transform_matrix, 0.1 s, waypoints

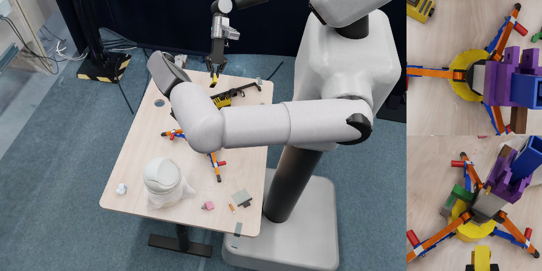R 350 -234 255, -4 72 -69, 89 33 30, 14. L 401 12 255, -19 -13 -97, -98 -7 20, 22. Camera 214 696 1121, 11 -59 -80, -98 -19 0
right matrix: -0.445 0.895 -0.038 0.350 0.605 0.332 0.724 -0.234 0.660 0.299 -0.689 0.255; gripper: 0.014
left matrix: 0.095 -0.977 -0.192 0.401 -0.989 -0.071 -0.126 0.012 0.110 0.202 -0.973 0.255; gripper: 0.022

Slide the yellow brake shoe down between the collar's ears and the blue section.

right matrix: -0.340 0.940 -0.026 0.350 0.598 0.237 0.765 -0.209 0.726 0.245 -0.643 0.272; gripper: 0.000
left matrix: 0.099 -0.977 -0.191 0.401 -0.989 -0.075 -0.126 0.012 0.109 0.201 -0.974 0.255; gripper: 0.011
